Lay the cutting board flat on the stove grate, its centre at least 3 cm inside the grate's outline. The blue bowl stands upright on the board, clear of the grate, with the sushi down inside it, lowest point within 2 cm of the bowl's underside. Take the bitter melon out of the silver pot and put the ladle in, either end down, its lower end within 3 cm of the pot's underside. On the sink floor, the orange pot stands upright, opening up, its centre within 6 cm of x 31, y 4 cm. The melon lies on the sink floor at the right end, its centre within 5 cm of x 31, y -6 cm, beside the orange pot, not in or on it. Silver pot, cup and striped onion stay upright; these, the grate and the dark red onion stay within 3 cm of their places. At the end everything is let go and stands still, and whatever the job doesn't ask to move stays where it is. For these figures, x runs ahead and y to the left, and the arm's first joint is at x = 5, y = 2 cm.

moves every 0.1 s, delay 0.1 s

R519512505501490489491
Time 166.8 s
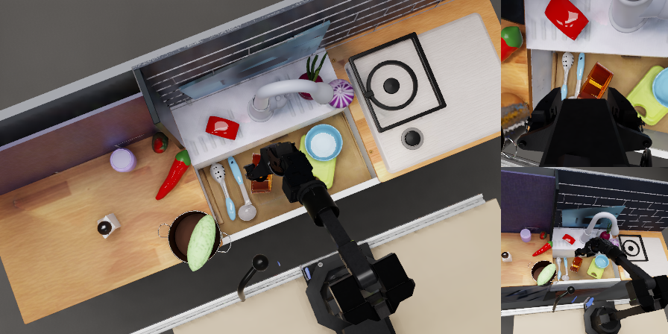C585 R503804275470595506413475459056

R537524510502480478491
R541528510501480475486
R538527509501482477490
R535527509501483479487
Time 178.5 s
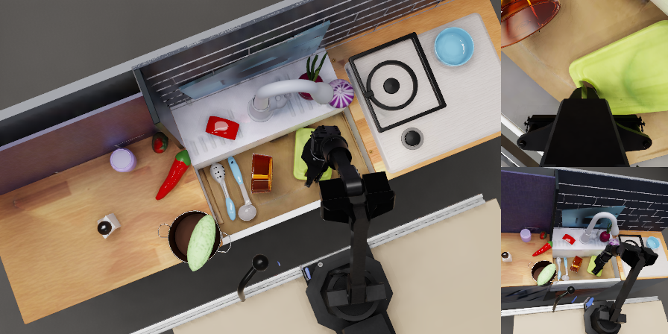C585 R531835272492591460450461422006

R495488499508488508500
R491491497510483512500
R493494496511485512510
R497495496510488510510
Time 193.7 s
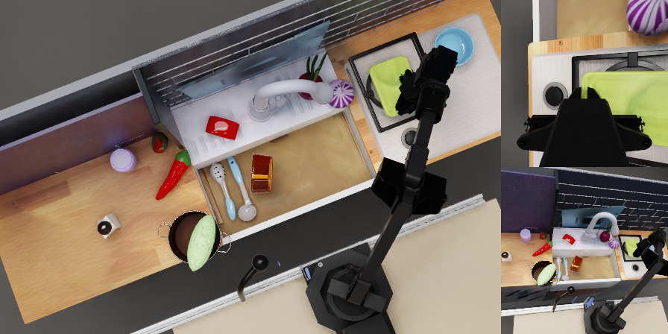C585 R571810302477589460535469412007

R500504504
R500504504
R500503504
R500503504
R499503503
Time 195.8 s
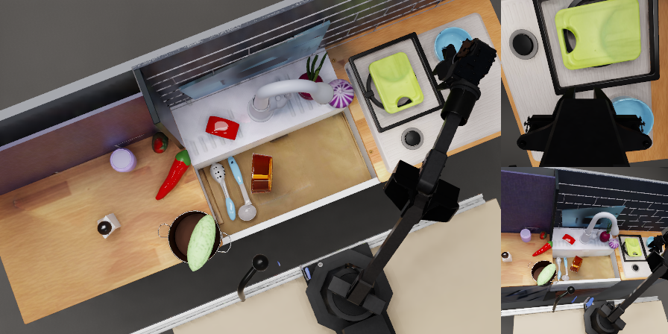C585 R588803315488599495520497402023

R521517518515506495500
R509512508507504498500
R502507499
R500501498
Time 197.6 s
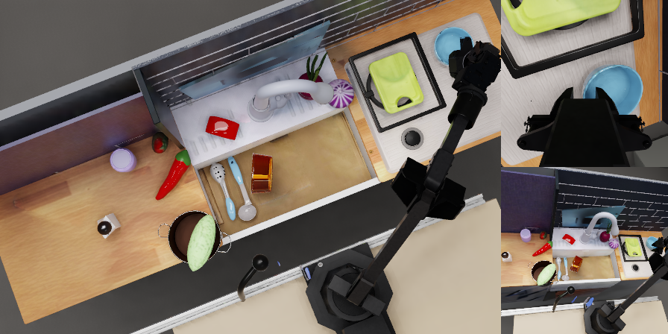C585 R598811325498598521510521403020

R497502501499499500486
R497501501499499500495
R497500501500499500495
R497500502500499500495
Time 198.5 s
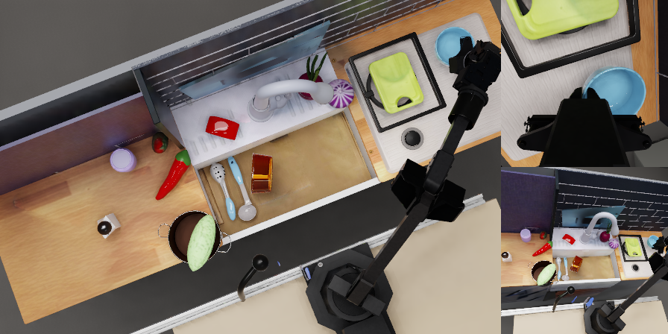C585 R597808324497598520511520403006

R503489501
R503494500
R503495500
R502495500
R502495500
R502496500
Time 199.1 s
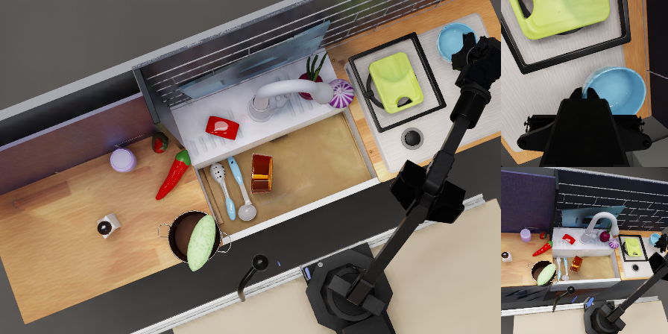C585 R597803324496598520511520403006

R502496500
R501497500
hold
hold
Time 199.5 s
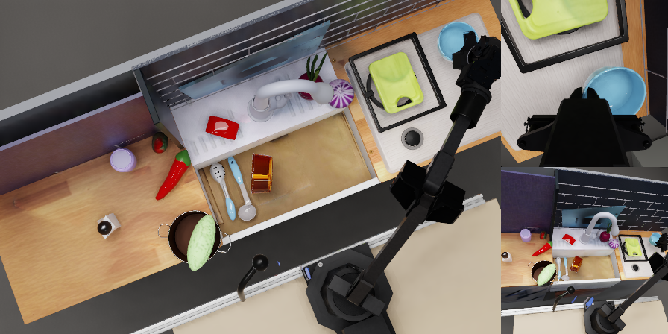C585 R597802325496598520511521403006

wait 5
R478492493501499499495
R456484487503498499495
R450486480502498499495
R446495480
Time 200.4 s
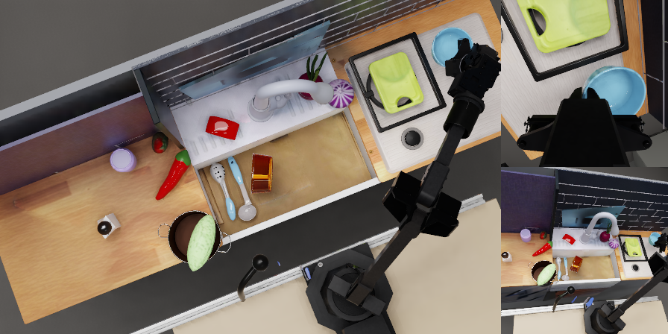C585 R590797320498597523510523403006

R451505476498498501495
R457509474
R470519481498500501495
R480530487497499502495
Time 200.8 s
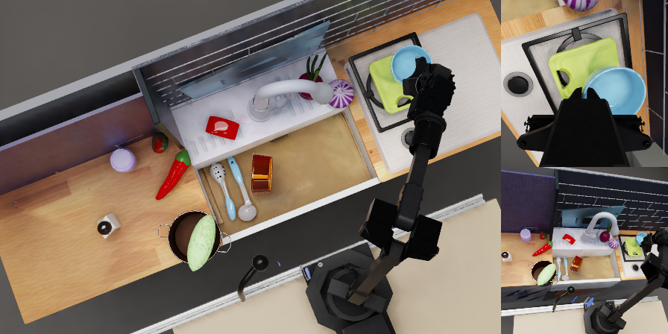C585 R572798311497598522510522403006

R491527494
R497520497499499500495
R497513499
R496510498
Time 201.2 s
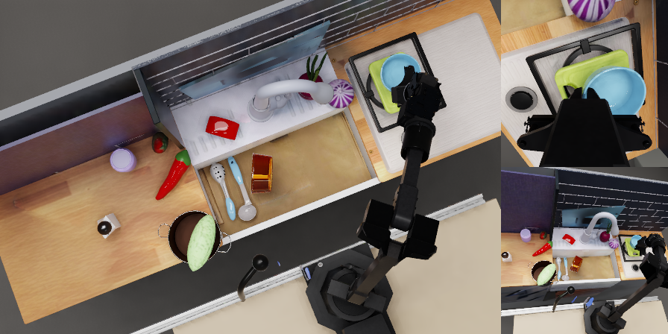C585 R570804310498598522510522403006

R496507499
R496507499
R496507499
R496507499
R498505499
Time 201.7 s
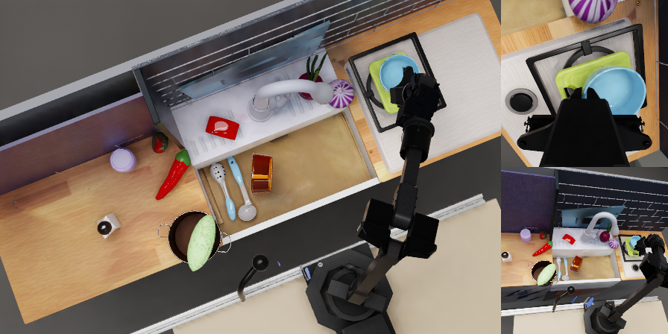C585 R569805310498598521510521403006

R499503499
hold
hold
hold
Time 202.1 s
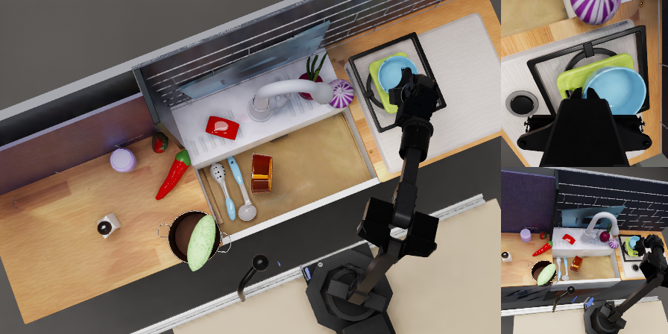C585 R569806309498598520511521403006

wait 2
R500500500500500500521
R500500500501500500521
R500500500500500500515
hold
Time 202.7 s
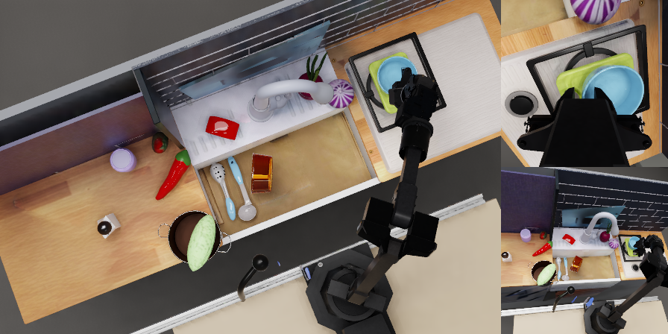C585 R569806309498598521511521403024

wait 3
R503486500502501499500
R506471501503502498500
R487469489501503499518
R468468481500503499518
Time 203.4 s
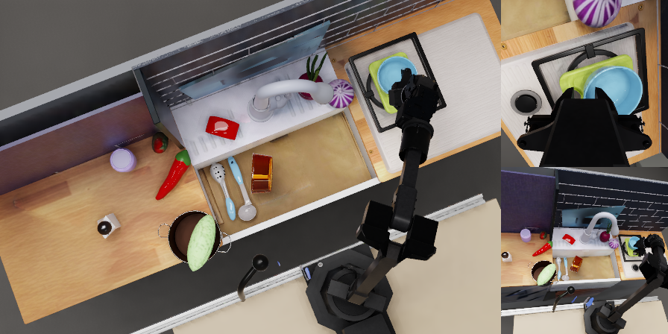C585 R568802308498598521509521403029

R452481471498503500519
R443495467498503501511
R443500464497504500508
R445500465498504500500
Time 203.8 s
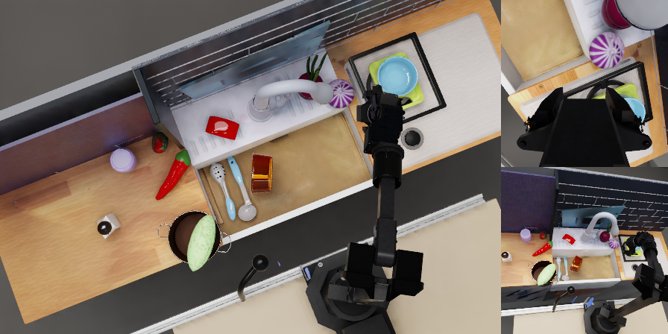C585 R550797297498598517500517402052

R444501464497503500500
R445501462495503500500
R443502463495503500500
R444504466495503499500
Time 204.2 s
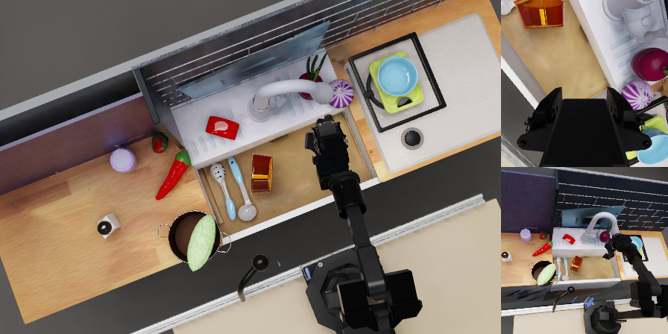C585 R528798284499599512489512401054

R443507476494503499500
R442510485493503498500
R445512506493505498500
R446512523494505499500
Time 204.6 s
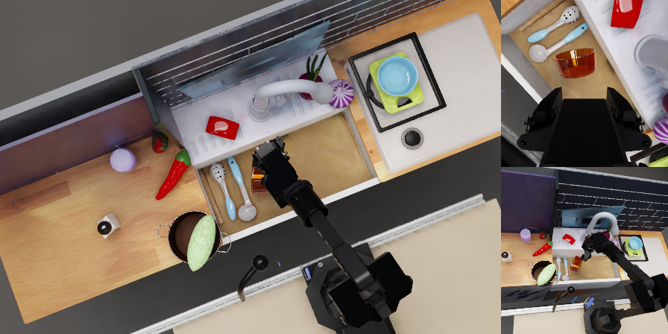C585 R505801275501600503481503402054

R452511535496506500500
R457511542497506500500
R468513534499504502500
R478516523502502504500
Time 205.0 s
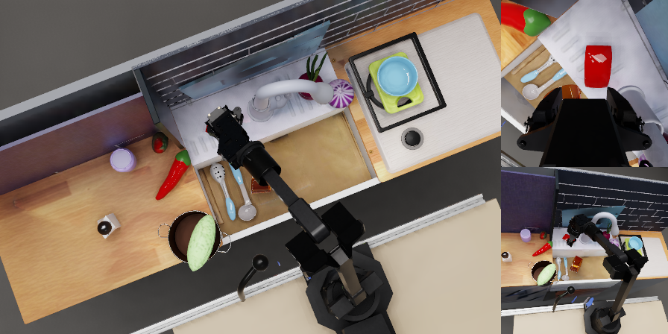C585 R488805290502600499474499403054

R490509511502502502500
R495502505
R497498502
R497498502
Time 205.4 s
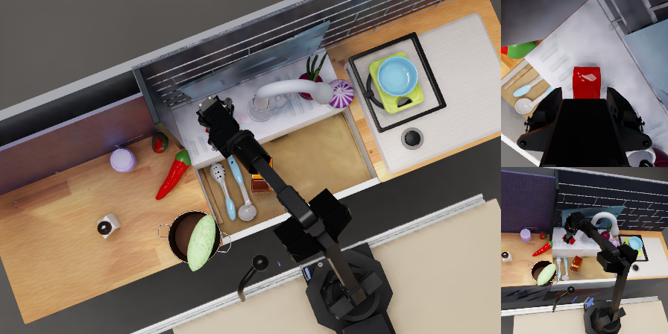C585 R484809293501600499473500404054

R498498502
R498499501
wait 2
R500508499499499500500
R501517497498498499500
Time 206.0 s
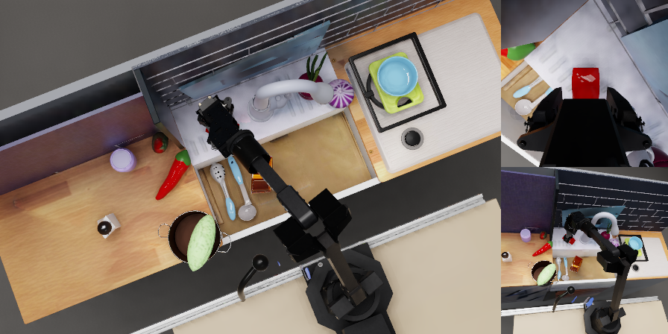C585 R484808294501600500472500404054

R503520500499499499500
R505518503500501500500
R505510502500501500472
R505506499499501499472
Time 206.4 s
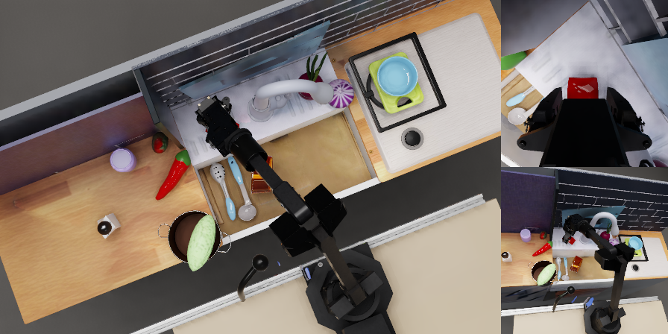C585 R483814295499600501472501404049

R504503498498500499483
R504503498498500499491
R503503498499500500491
R503503498499500500491
R503485498
R502467499
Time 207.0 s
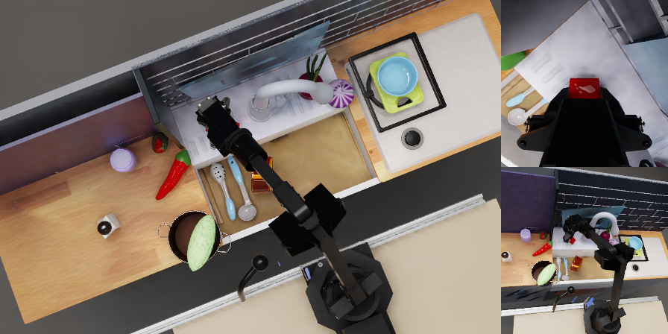C585 R483814295499600501472501404036

R502473500
R499484503
R499492503
R499493502
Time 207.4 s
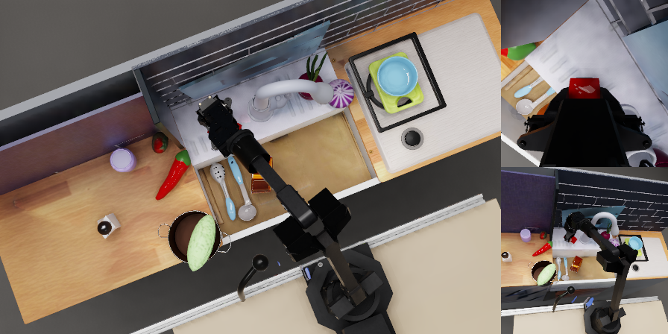C585 R484809293501600499472499404036

R499493502
R499494502
R499494502
R500496502
R500498501
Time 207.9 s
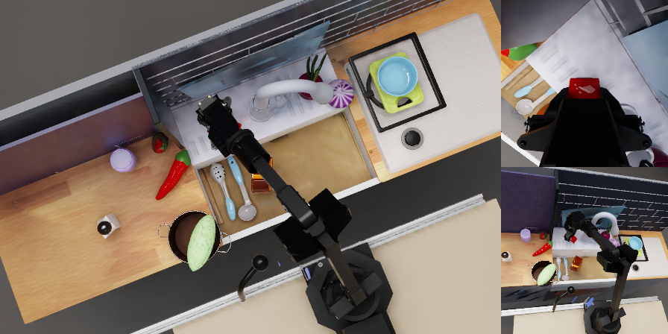C585 R484808294500600499472499404036

hold
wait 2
R516486486502500501490
R531473471504500503490
R544473466503501502490
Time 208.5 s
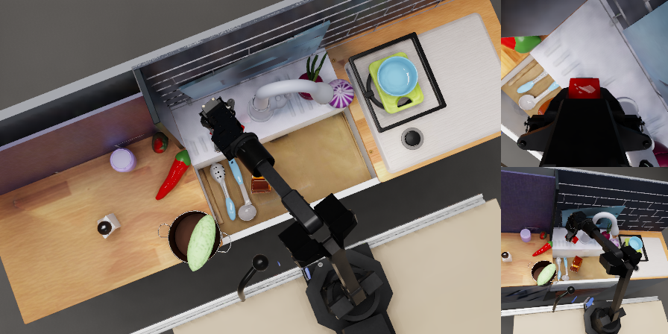C585 R487804291499600501472500404036

R549482468
R558491476499501499490
R563493485499501498490
R565497498498502498490
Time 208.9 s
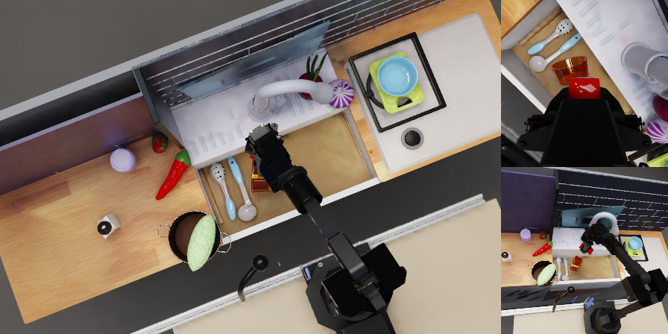C585 R508796280499600501474501403036

R563500506498502499490
R560505516497503499490
R558507522497504499490
R555507526497504499490
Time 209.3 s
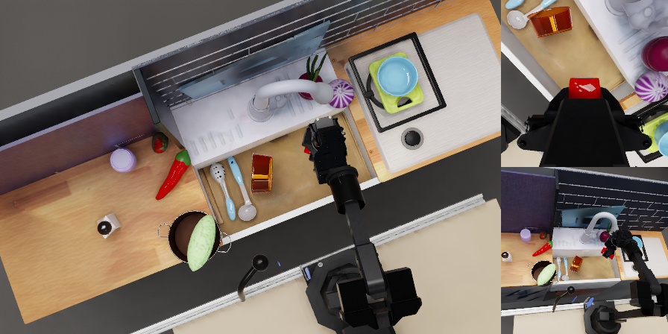C585 R529794282499600501475500403036

R554507530498503500490
R551508532498503500490
R550509534498503500490
R544509539
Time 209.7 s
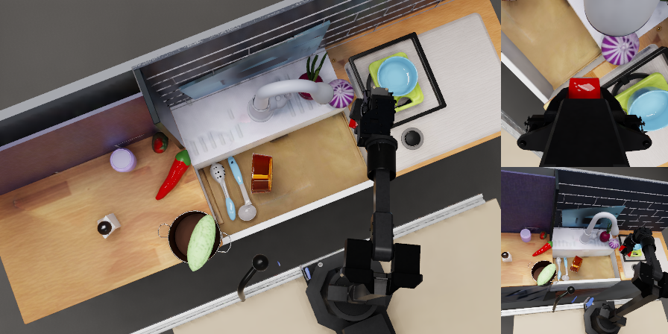C585 R552796296500600499473499404036

R540508543
R528507542500501500490
R518507539502500500490
R507507522
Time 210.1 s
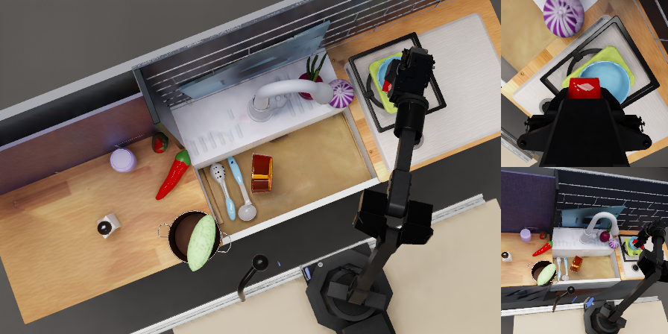C585 R566796313500600500471499404036

R502506506
R500505499
R500504499
R500504499
R500504499
R500504499
R500503500
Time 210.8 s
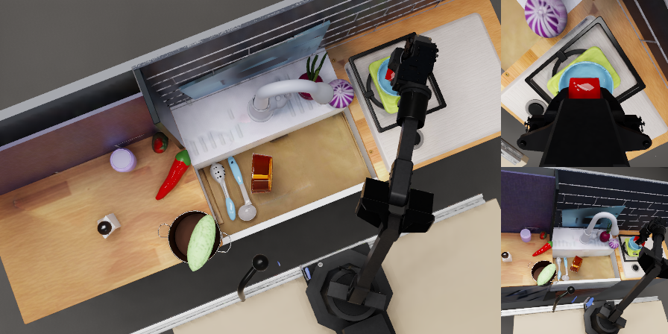C585 R567797317500600500472500404036

R500502500
hold
hold
hold
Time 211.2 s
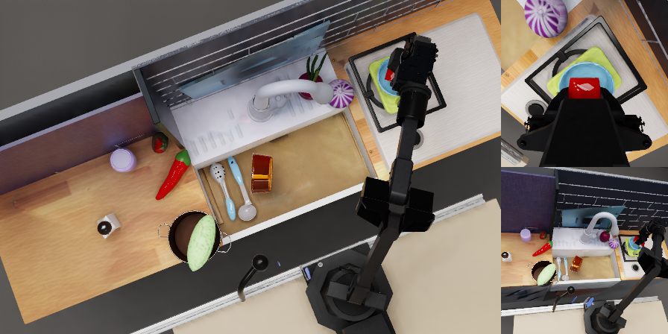C585 R567798317500600500472500404036

R498508501
R495515501499500499490
R496517500
R498515500
R500514499
R499514500500499499490
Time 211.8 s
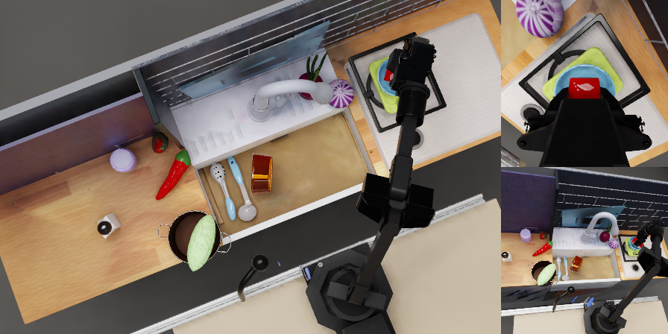C585 R568802317500600500472500404036

R499509499500499499514
R498506498499500499508
R498505498
R499504499
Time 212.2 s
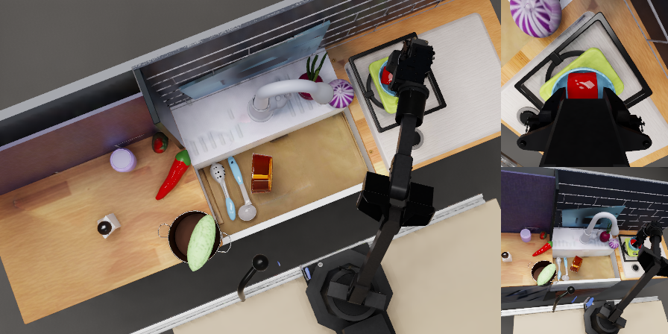C585 R568804318500600500472500404045

R499503499
R498504499
R498495500501499500500
R499487501
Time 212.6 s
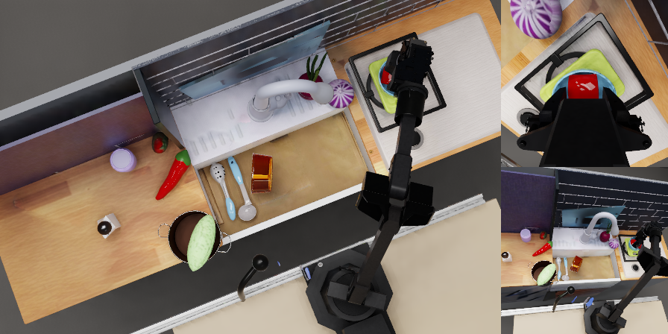C585 R567804317500600500472500404044

R503484500501501499500
R507483499
R506477499
R503472500
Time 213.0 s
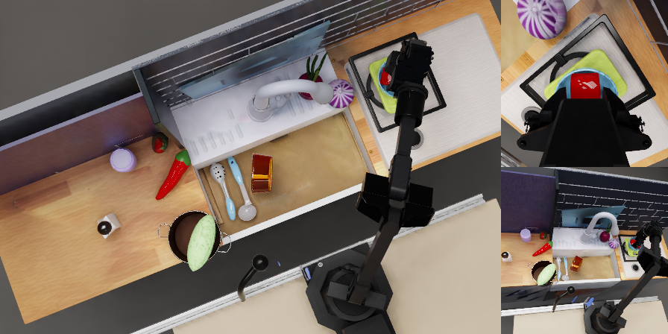C585 R567803317499600498472498404044

R502479502
R502488502
R502493501
R502493501
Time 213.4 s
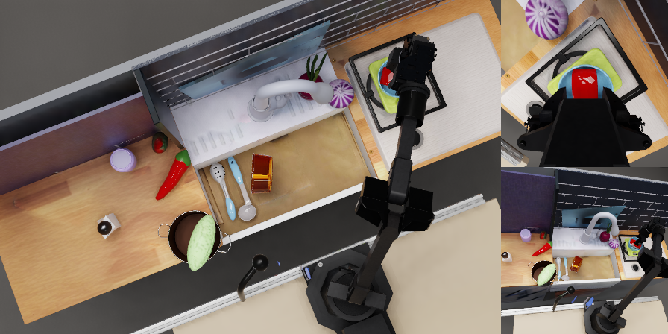C585 R567798317499600499472499404044

R502493501
R502493501
R502495500
R502497500
R501498500
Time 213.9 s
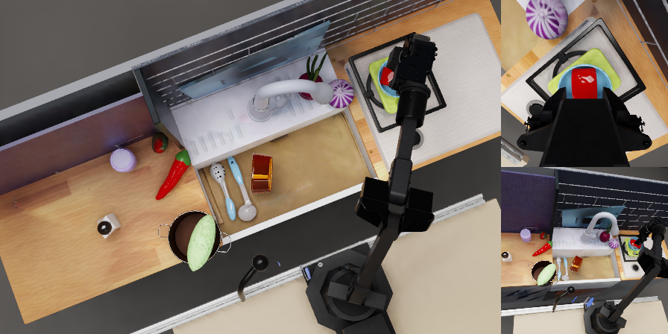C585 R567797317499600500472500404044

hold
hold
R490489484505513498486
R480478468510526495486
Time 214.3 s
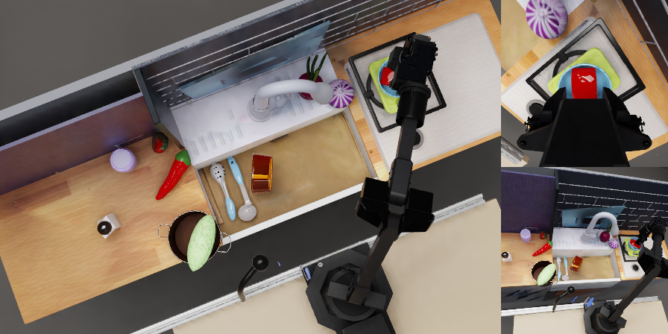C585 R567796316500600501468501405041

R471482462512527494487
R464494464511525495494
R460503465509524496494
R460504468510524496500
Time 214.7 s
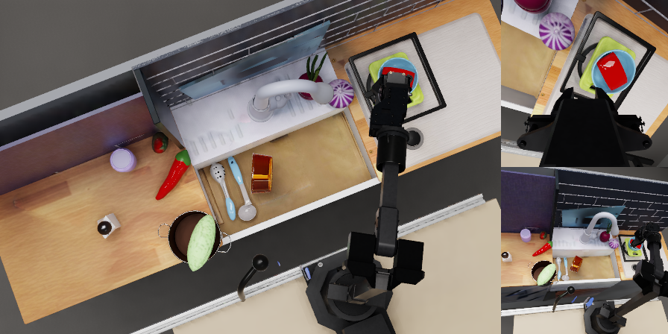C585 R558790302513598515431519431025

R458504469510524496500
R457506468508523496500
R456506469508522497500
R457506469508522497500
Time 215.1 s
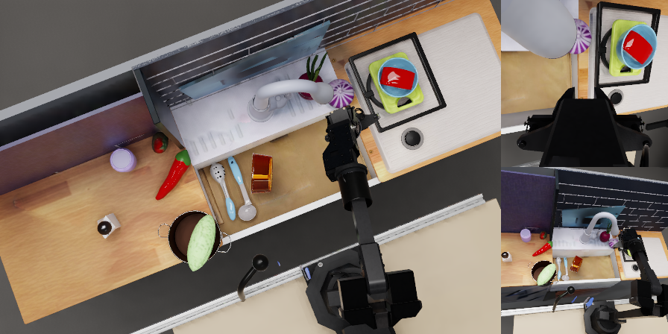C585 R543790291527594522411533469023

R458508468506522496500
R459510467505522495500
R460509468504523495500
R461508468504524494500
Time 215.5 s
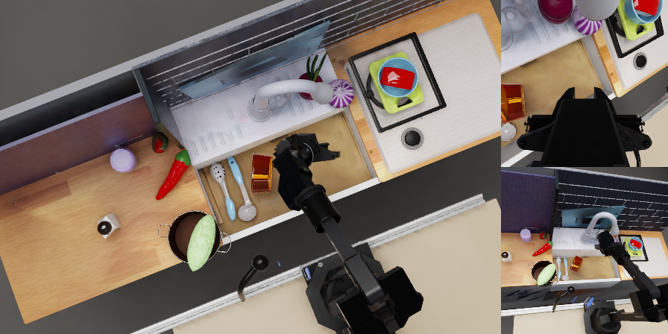C585 R527791280540590520408538512023

R463510470505524493500
R462510472506524493500
R463514473505525493500
R465516474505526493500
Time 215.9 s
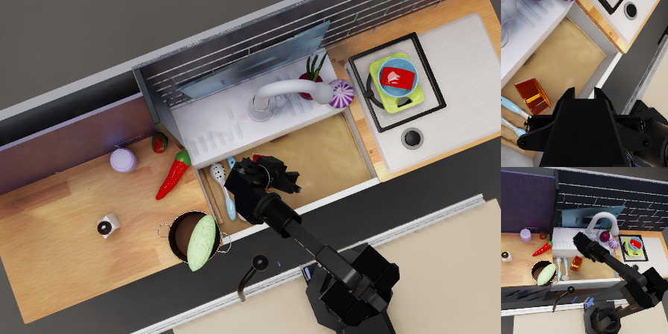C585 R515793270553584512422543546023

R469521480506526492500
R471526484506526491500
R478537493506527492500
R483544501506528493500
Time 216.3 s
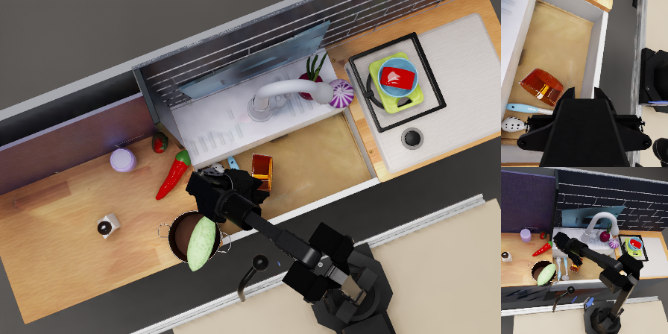C585 R502801263564577496457540581023

R487547503505524494500
R488547504505520495500
R491544503503512499500
R492539502502505502500
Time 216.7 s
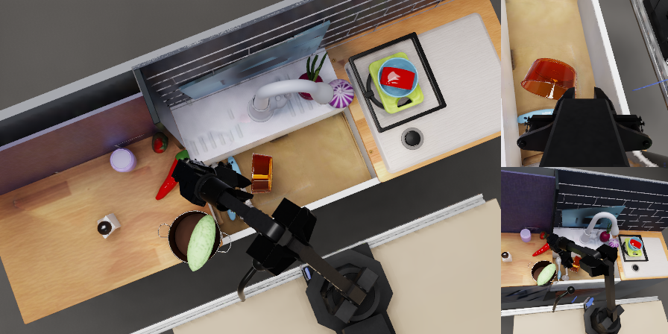C585 R496818265566573483486534593023

R495522500
R498510499
R499505498
R499504498
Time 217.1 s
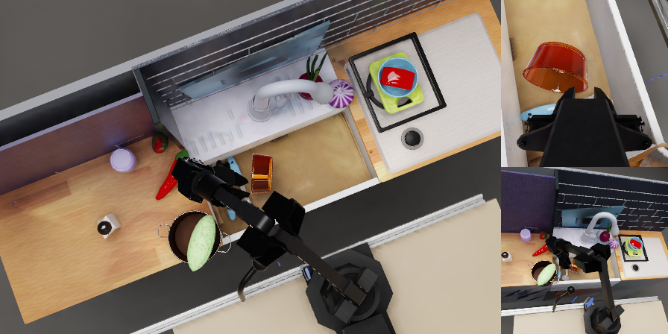C585 R495824265565574483488532594023

R499504497
R499504498
R499503499
R500503498
hold
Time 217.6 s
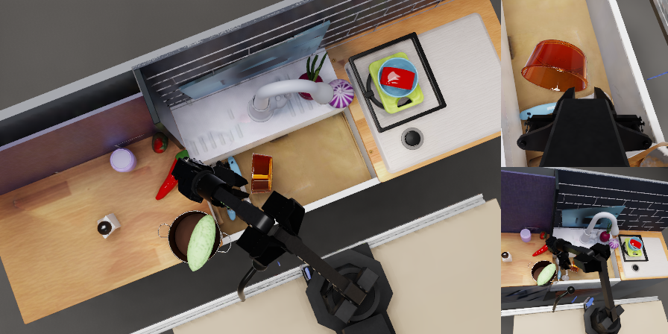C585 R495825265565574482489532594023

hold
hold
R506502500499499500500
R513502501499498500500
R516505500
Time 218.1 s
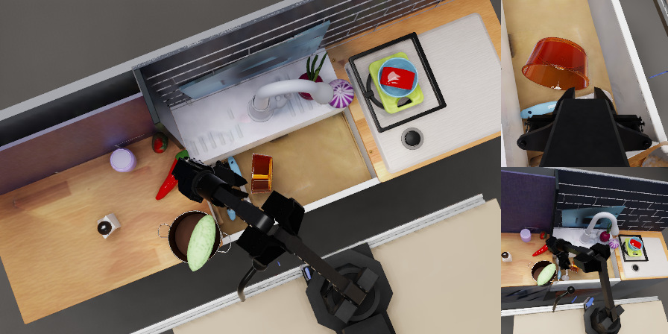C585 R495826265564575482489532594023

R518507498
R511503499500498499477
R506499500500498499477
R503498501500498499490
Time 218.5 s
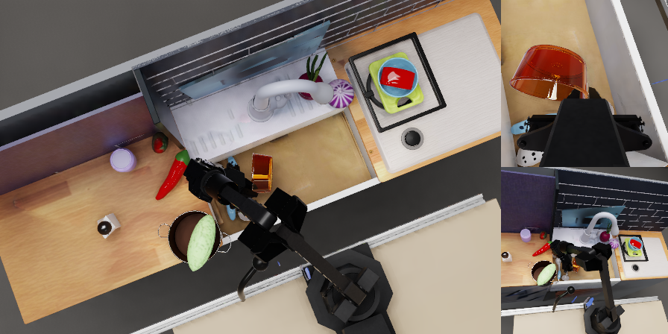C585 R499829264564575481490533594008

R503498501500498499495
R503498501501498500495
R503498501501498500495
R505490500500499499495
